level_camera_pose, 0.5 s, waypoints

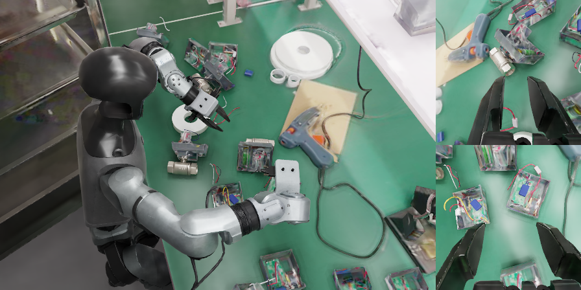R 127 840 448, -7 81 58, 99 12 -5, 59. L 9 849 670, 71 65 -27, -62 39 -68, 25. Camera 972, 0 82 58, 100 0 0
R532710362493581558599512495059 L502712418571565473438539432025

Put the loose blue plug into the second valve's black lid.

R532710362493581558599512495060 L502711421573564476440543432060
